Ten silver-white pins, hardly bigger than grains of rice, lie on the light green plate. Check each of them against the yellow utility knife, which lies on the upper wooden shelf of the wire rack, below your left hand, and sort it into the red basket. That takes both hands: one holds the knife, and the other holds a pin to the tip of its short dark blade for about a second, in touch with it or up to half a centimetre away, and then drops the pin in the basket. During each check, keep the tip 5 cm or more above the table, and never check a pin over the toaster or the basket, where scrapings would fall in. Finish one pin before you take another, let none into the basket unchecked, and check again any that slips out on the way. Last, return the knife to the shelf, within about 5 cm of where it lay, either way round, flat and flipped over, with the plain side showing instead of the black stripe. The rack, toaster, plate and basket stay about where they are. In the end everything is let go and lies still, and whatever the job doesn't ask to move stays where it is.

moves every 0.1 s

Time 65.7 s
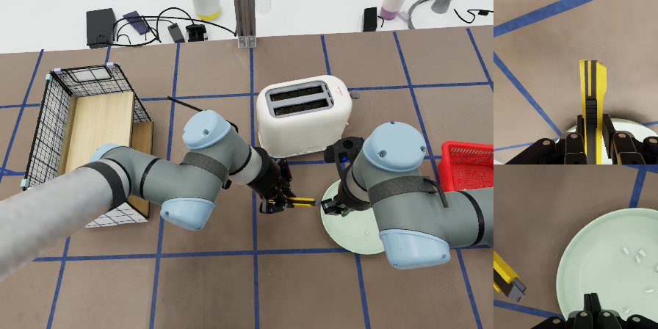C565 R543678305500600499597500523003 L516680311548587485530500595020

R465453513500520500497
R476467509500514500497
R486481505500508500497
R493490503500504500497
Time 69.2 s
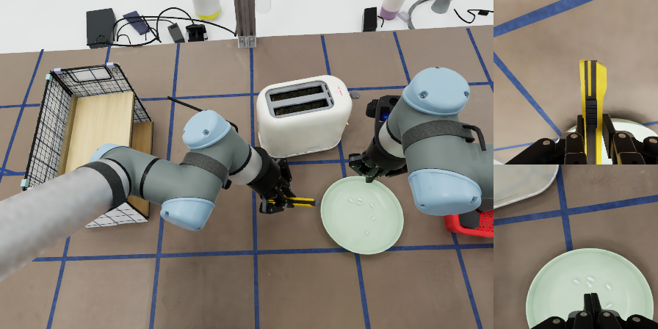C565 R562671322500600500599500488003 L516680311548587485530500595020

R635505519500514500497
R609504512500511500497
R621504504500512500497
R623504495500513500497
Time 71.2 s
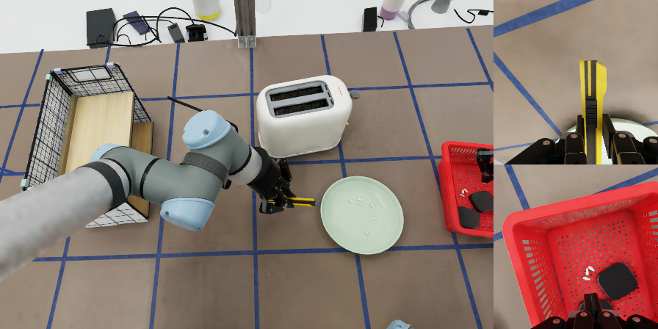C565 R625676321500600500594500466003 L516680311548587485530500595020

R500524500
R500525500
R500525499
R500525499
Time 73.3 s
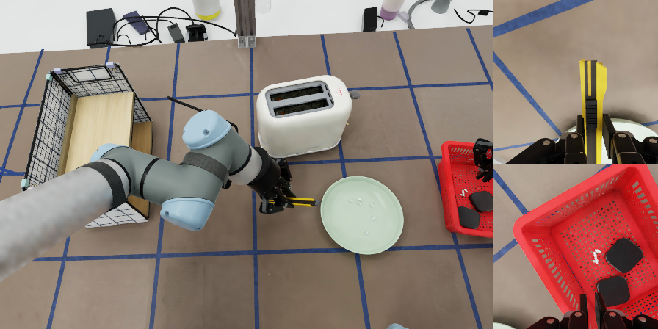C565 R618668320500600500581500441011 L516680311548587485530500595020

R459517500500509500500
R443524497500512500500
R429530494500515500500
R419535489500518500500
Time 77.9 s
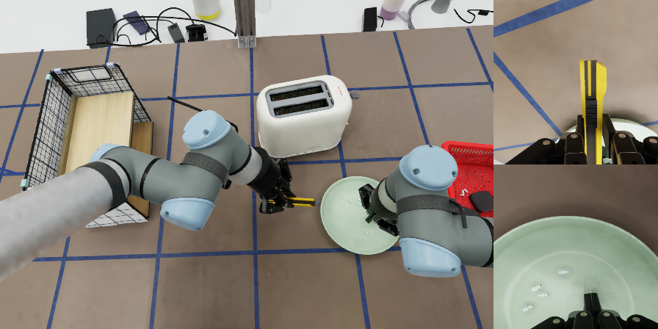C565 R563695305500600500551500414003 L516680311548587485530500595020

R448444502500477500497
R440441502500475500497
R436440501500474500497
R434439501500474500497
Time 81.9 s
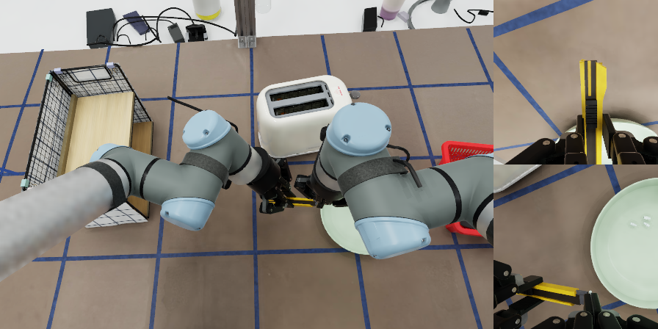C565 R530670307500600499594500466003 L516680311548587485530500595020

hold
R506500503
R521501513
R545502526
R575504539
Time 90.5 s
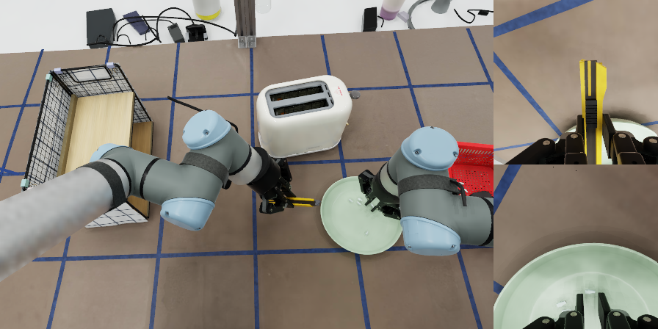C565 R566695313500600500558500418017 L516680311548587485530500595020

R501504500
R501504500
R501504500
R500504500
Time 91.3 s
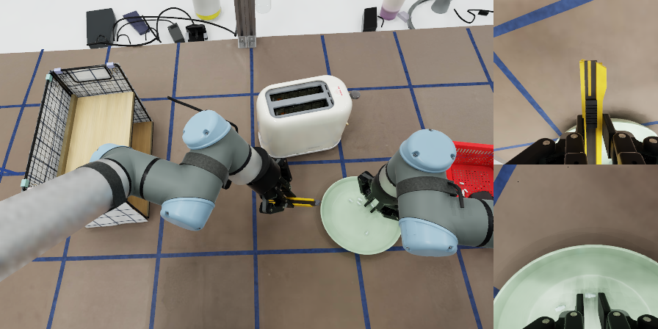C565 R566697313500600500558500418017 L516680311548587485530500595020

hold
hold
hold
hold
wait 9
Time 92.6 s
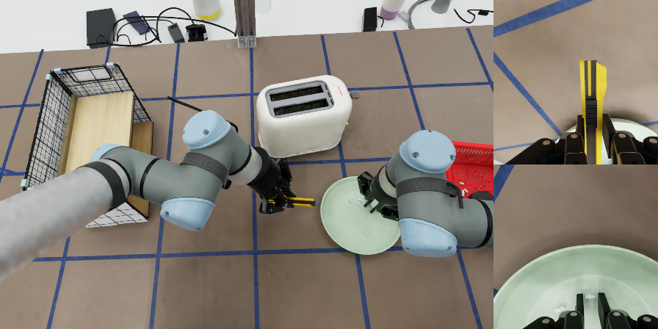C565 R566698313500600500558500418017 L516680311548587485530500595020

R500500500500500500483
R500500500500500500483
R500500500500500500483
hold
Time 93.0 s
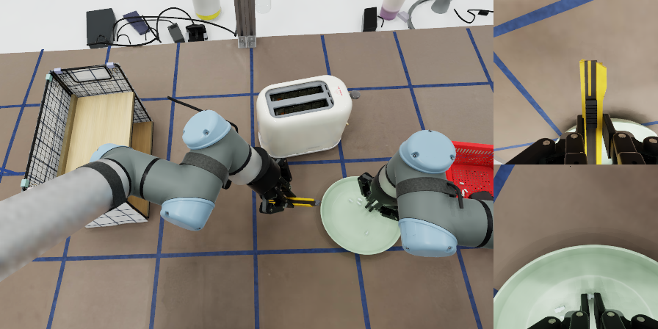C565 R566698313500600500558500418009 L516680311548587485530500595020

R500500500500500500491
R500500500500500500491
R500500500500500500491
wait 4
R487483497500493500491
R475466494500486500491
R458452491500480500491
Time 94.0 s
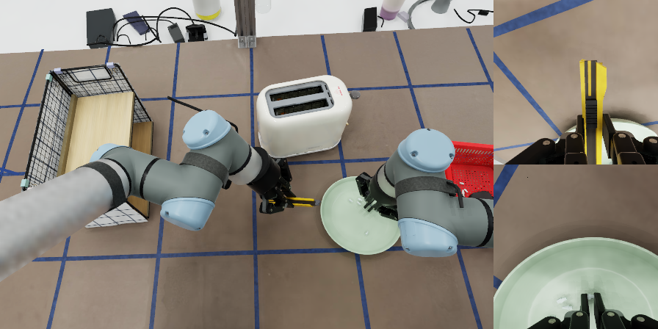C565 R565696312500600500560500420009 L516680311548587485530500595020

R446445488500477500491
R438442486500475500491
R434441485500474500491
R432440484500474500491
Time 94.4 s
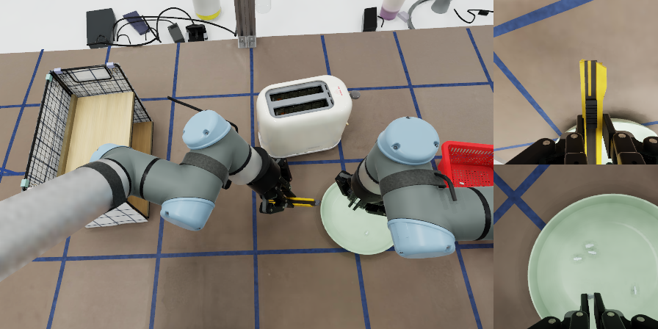C565 R550681309500600500576500435009 L516680311548587485530500595020

R448454487500480500491
R447454487500480500491
R463468490500486500491
R474477493500490500491
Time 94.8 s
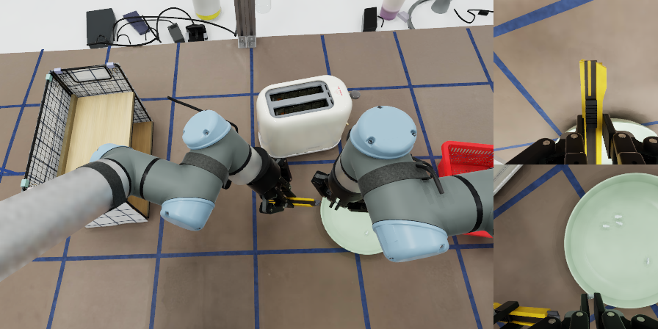C565 R538671306499600500586500448009 L516680311548587485530500595020

R485487496500494499491
R492493498500497499491
R496496500
R498498500
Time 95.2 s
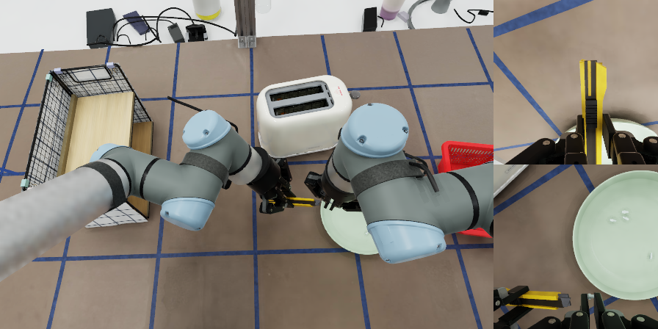C565 R535668305500600500587500452009 L516680311548587485530500595020

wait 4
R497500501500494500491
R492503503500483500491
R486505504500472500491
R485506505501469501491
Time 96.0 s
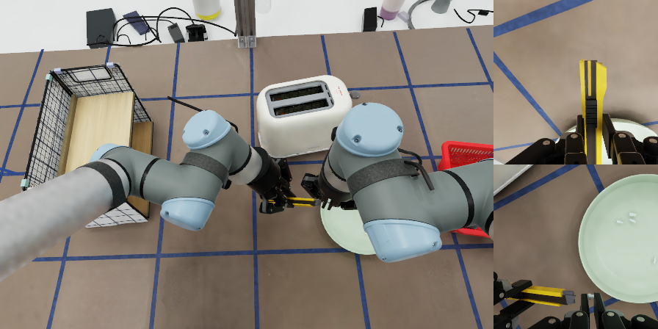C565 R534668306500600499591499459009 L516680311548587485530500595020

R488504504501475501491
R492503503501484501491
R495501502500491500491
R497501501500496500491
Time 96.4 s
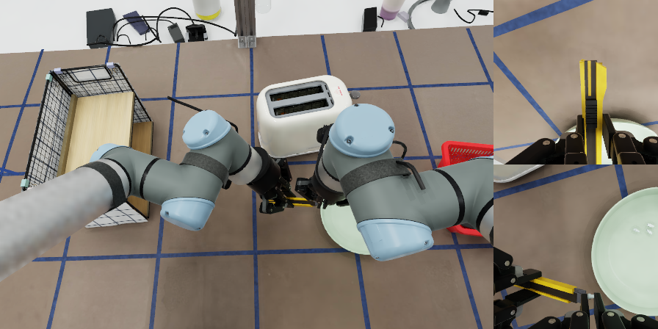C565 R531670306500600500597500478009 L516680311548587485530500595020

hold
hold
hold
hold
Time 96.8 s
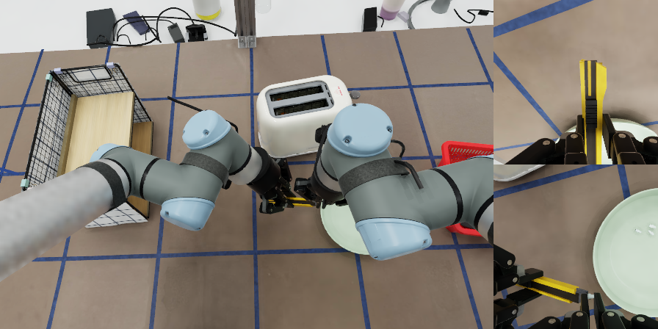C565 R531670307500600500598500479009 L516680311548587485530500595020

hold
hold
hold
hold
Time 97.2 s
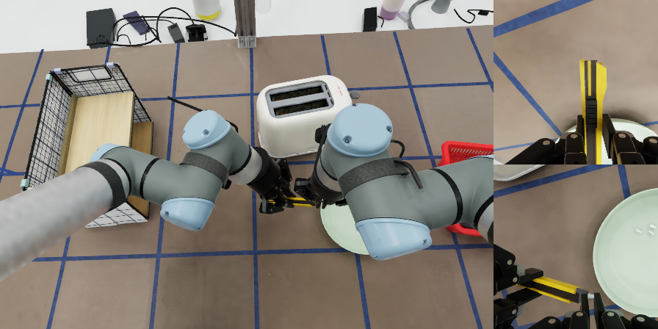C565 R531670307500600500598500479009 L516680311548587485530500595020

hold
hold
hold
R506500504
R521501513
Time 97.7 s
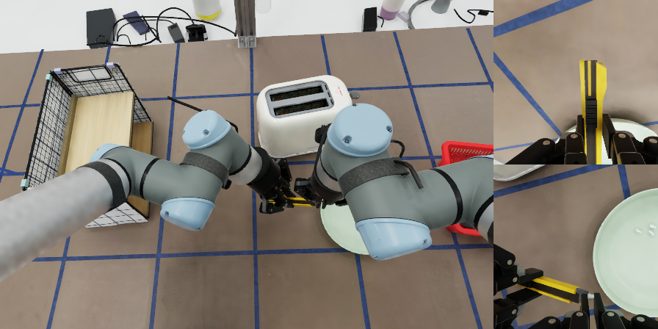C565 R531670307500600500598500479009 L516680311548587485530500595020

R545502526500502500491
R574503539500503500491
R604505548500505500491
R632506550500506500491
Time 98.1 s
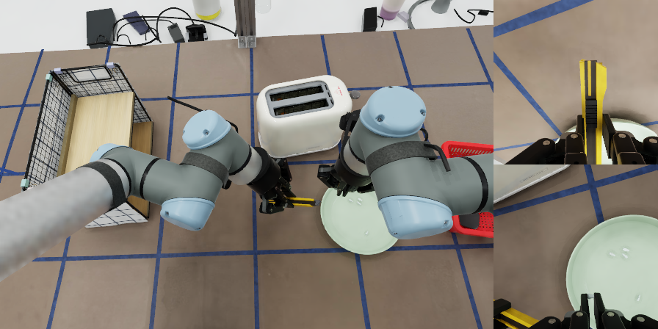C565 R546670315500600500597500477009 L516680311548587485530500595020

R609505538500505500491
R624506532500505500491
R636506523500505500491
R610505515500504500491
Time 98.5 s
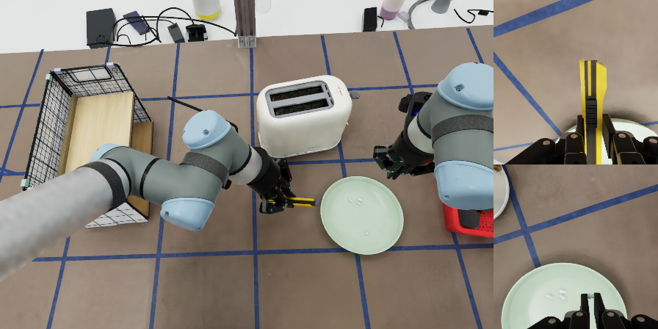C565 R572672323500600500596500473009 L516680311548587485530500595020

R622505507500505500491
R624504498500505500491
R627504490500505500491
R617504485500504500491
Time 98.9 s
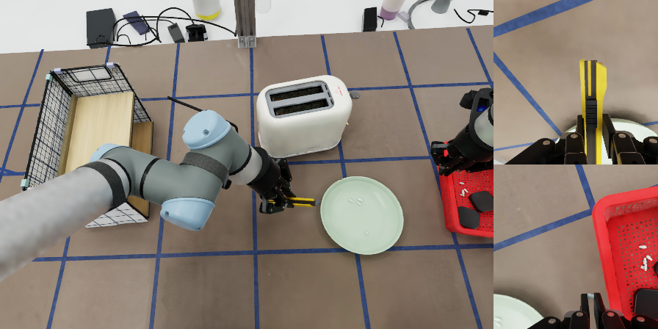C565 R606673325500600500595500469009 L516680311548587485530500595020

R592503484500503500491
R561502487
R536501492
R518501495
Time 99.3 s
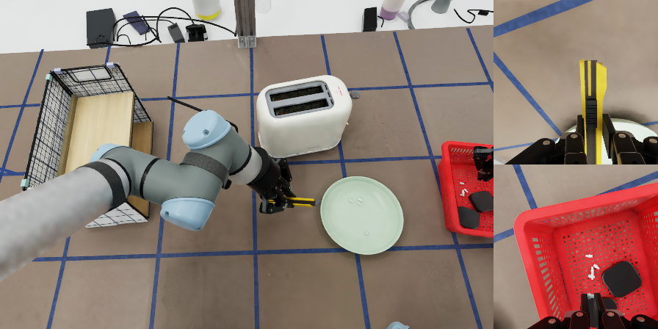C565 R623673322500600500594500467009 L516680311548587485530500595020

R509500498
R504500499
hold
hold
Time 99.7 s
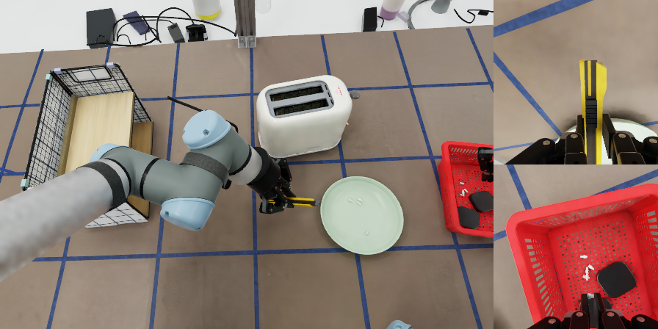C565 R625673321500600500594500467009 L516680311548587485530500595020

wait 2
R500506500
R500512500
R500518500
R499523499
R499524499
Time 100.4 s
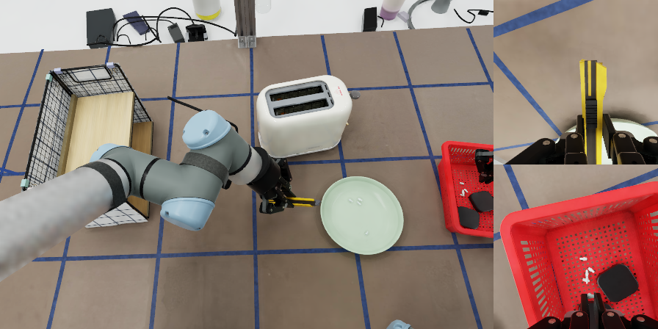C565 R625677322500600500594500467009 L516680311548587485530500595020

R499525499
R499525499
R499526499
R500520500
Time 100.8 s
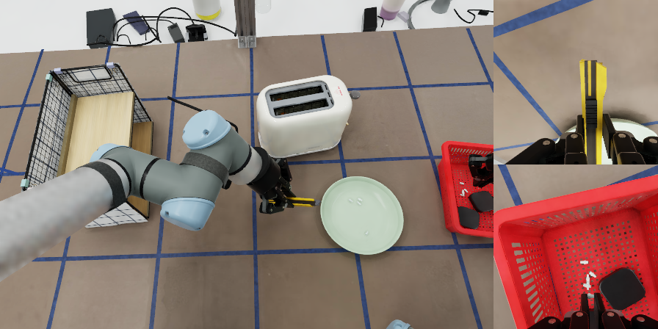C565 R625683321500600500594500467009 L516680311548587485530500595020

R500520500500500500514
R499520500500500500508
R494495497500492500508
R488470494500484500508
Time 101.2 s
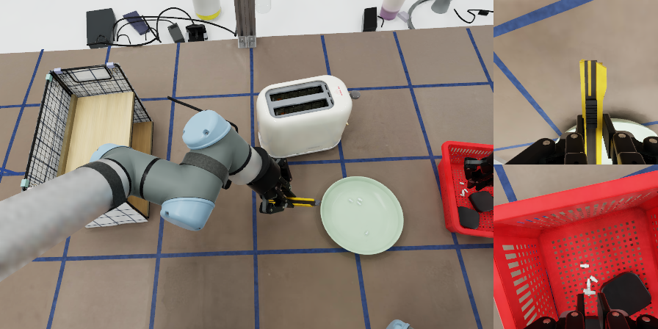C565 R625686321500600500595500468017 L516680311548587485530500595020

R482446492500477500500
R478429491500472500500
R482441493500477500500
R487458495500484500500
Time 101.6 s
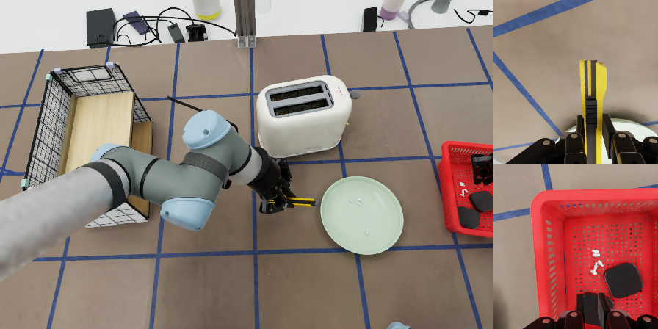C565 R621672320500600500599500488017 L516680311548587485530500595020

R492475496500491500500
R495487498500495500500
R497494499
R498497500
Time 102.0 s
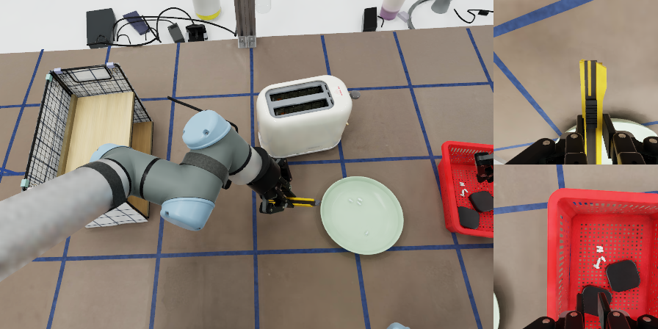C565 R620668319500600500600500493017 L516680311548587485530500595020

R499498500
hold
R485505499500498500500
R448519493500492500500
R400539480500485500500
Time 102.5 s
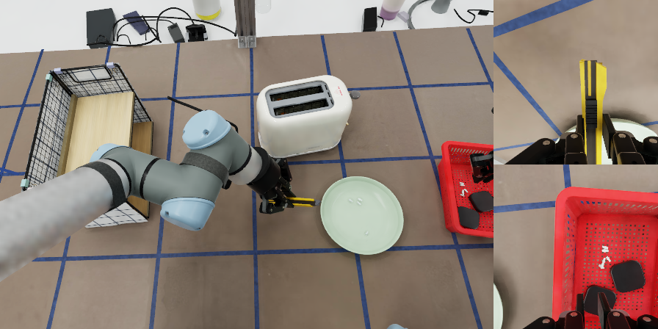C565 R615670319500600500600500496017 L516680311548587485530500595020

R407536481500486500500
R377548462500481500500
R406537466500485500500
R390544447500482500500
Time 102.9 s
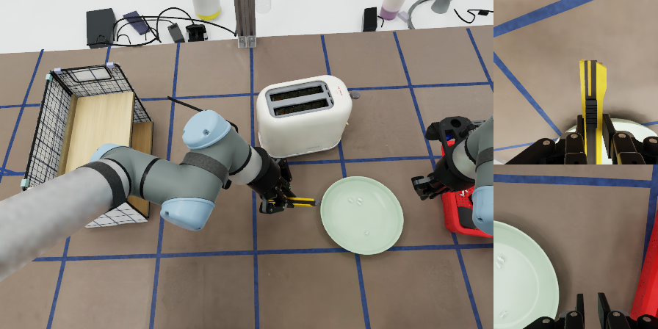C565 R589680312500600500600500510017 L516680311548587485530500595020

R390545434500481500500
R414536444500484500500
R430529449500487500500
R457518465500491500500
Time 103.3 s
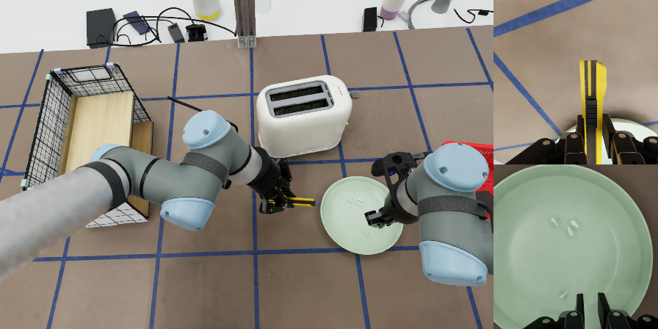C565 R568688300500600500597500522017 L516680311548587485530500595020

R475511478500495500500
R487506487
R493503493
R497501496
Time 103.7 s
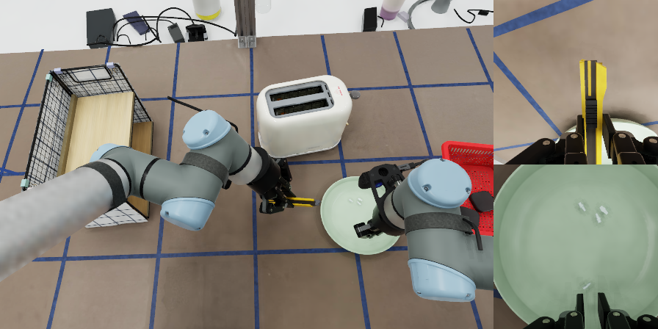C565 R562691295500600499596501526017 L516680311548587485530500595020

R498501498
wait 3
R499503501
R499505502
R499506504
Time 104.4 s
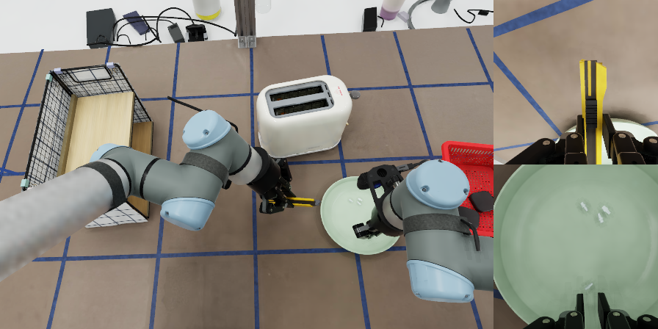C565 R562691295500600500596500526017 L516680311548587485530500595020

R499507504
R499507505
R499506505
R499506505
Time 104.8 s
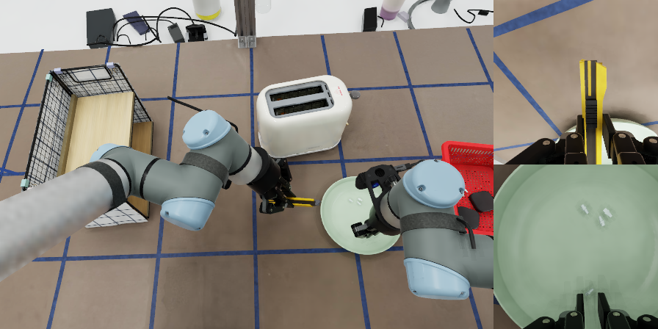C565 R562693296500600499596501526017 L516680311548587485530500595020

R499505505
R499504504
R499504503
R500504503
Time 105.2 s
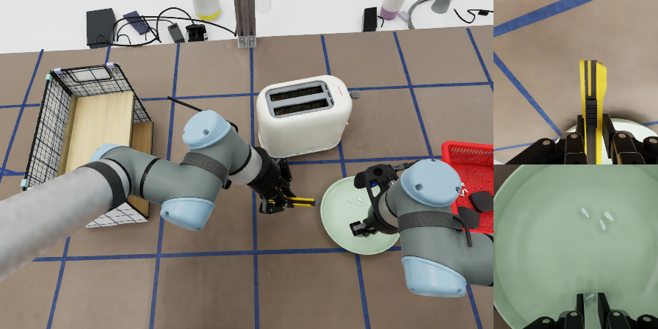C565 R561694297500600499596501526017 L516680311548587485530500595020

R500504502
R500504501
R500504501
R500504500
